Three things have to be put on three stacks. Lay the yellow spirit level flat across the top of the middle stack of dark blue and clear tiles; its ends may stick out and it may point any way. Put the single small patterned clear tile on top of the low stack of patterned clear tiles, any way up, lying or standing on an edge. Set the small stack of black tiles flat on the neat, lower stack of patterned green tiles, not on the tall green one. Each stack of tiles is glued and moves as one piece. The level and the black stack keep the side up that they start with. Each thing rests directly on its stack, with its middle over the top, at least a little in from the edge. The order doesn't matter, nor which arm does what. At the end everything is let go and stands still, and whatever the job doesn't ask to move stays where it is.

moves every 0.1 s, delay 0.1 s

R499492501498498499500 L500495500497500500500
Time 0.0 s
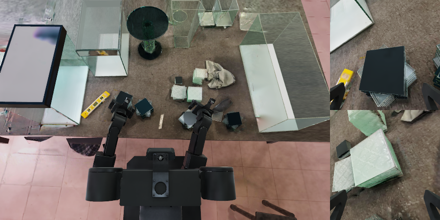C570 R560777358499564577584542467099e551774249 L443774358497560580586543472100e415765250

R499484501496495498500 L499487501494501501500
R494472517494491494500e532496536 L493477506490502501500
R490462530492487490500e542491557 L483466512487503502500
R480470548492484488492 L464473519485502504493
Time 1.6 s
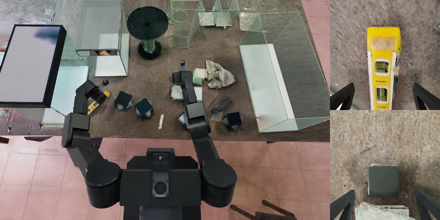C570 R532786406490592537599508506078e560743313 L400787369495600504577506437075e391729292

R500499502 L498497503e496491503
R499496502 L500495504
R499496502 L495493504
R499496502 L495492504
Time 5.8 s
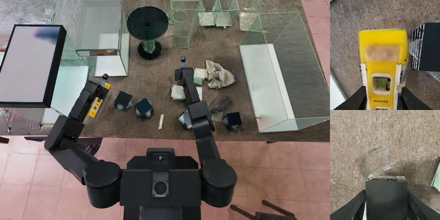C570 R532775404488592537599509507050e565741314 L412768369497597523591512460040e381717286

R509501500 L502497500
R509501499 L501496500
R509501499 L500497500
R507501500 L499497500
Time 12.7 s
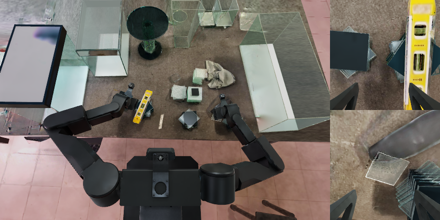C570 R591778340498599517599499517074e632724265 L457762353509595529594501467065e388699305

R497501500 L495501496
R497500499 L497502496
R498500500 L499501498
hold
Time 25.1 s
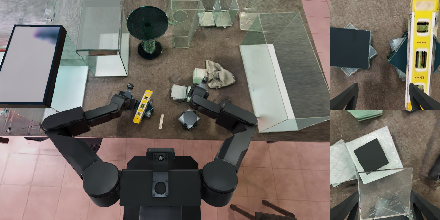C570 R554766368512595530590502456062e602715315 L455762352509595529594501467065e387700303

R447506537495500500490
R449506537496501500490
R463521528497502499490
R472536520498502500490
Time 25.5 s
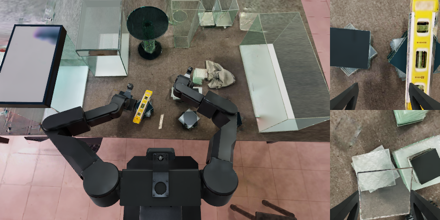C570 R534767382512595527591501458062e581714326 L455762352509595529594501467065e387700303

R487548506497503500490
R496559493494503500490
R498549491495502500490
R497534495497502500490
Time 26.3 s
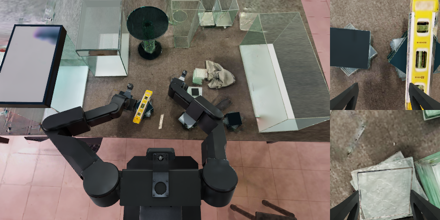C570 R531787387514595527590500455062e569727323 L455762352509595529594501467065e387700303

R491510492497500502490
R491508494
R492507495
R492508494
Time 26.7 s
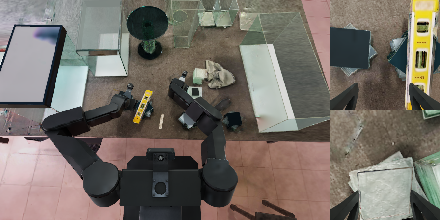C570 R531788387513596526589500455062e569728322 L455762352509595529594501467065e387700303

R493507495
R497504497
hold
hold
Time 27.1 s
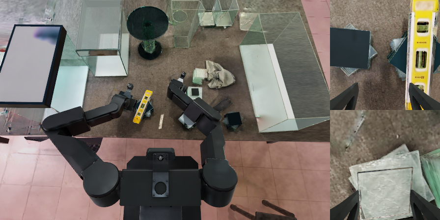C570 R529789386513596525590500456062e567729322 L455762352509595529594501467065e387700303

hold
R500500500500500500517
R500500500500500500517
R500500500500500500513
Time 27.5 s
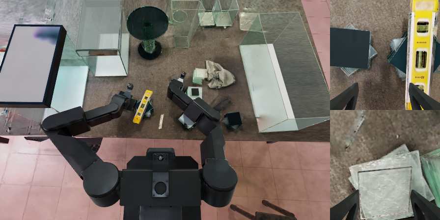C570 R529789386513596525590500456070e567729322 L455762352509595529594501467065e387700303

hold
hold
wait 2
R499492499
R498484497
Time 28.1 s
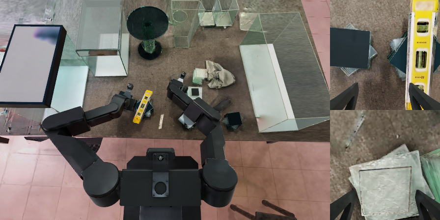C570 R529790385513596524589500455077e568729322 L455762352509595529594501467065e387700303

R498466493504497499500
R498448492508494498500
R504447493511491498500
R505455492512489497500
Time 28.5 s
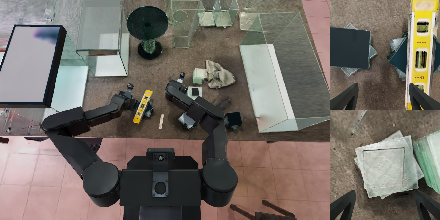C570 R527779380513596526590500457077e571725323 L455762352509595529594501467065e387700303

R503473489508492498500
R502481492506494498500
R502487499504497499500
R504491502502498499500
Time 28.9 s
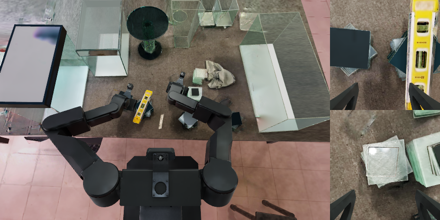C570 R527770376512593535594501465077e578721324 L455762352509595529594501467065e387700303

R506493504
R506494504
R506494504
R506495503
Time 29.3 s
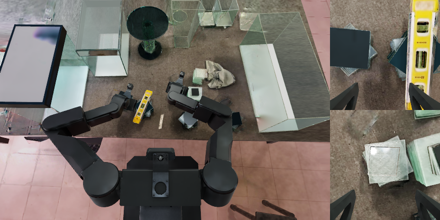C570 R527770376511593536594502466077e578720324 L455762352509595529594501467065e387700303

R505496502
R502497501
hold
hold
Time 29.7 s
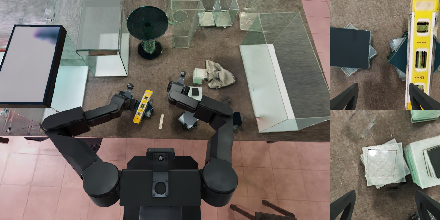C570 R528769377512592537594501466077e579719324 L455762352509595529594501467065e387700303

hold
hold
hold
hold
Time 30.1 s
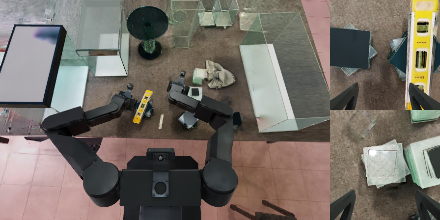C570 R528768377512592537594501466077e579719324 L455762352509595529594501467065e387700303

hold
hold
hold
hold
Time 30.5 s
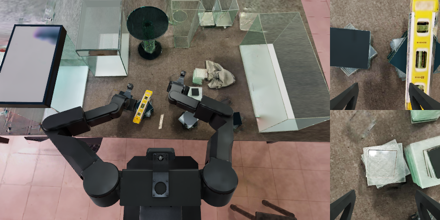C570 R528768377512592537594501466077e579719324 L455762352509595529594501467065e387700303

hold
hold
hold
hold
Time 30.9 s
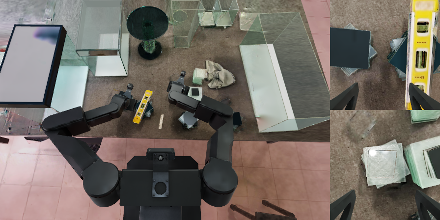C570 R528768377512592537594501466077e579719324 L455762352509595529594501467065e387700303

done
